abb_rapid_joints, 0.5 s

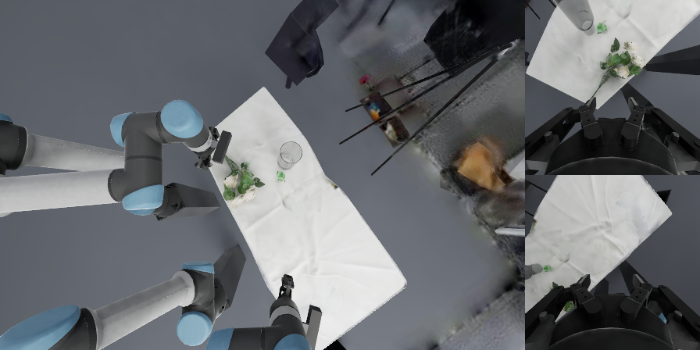R joints -205 -117 116 -90 -91 19, 331 -260 342, 1 -2 -100, -69 -73 1, 85. L joints -203 -115 117 -91 -91 22, 334 253 325, -2 -1 -100, -71 -71 2, 64. Camera 409 8 1012, 7 14 -99, 88 -47 0
T_ROB_R: MoveAbsJ [-204.9,-116.7,115.9,-90.0,-91.0,18.5], vmax, fine, tool0;
T_ROB_R: g_MoveTo 85.0;
T_ROB_L: MoveAbsJ [-202.5,-115.0,116.8,-90.9,-90.8,22.3], vmax, fine, tool0;
T_ROB_L: g_MoveTo 64.0;

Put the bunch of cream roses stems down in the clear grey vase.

T_ROB_L: MoveAbsJ [-196.6,-105.6,131.3,-115.6,-90.2,59.9], vmax, fine, tool0;
T_ROB_L: g_MoveTo 63.4;
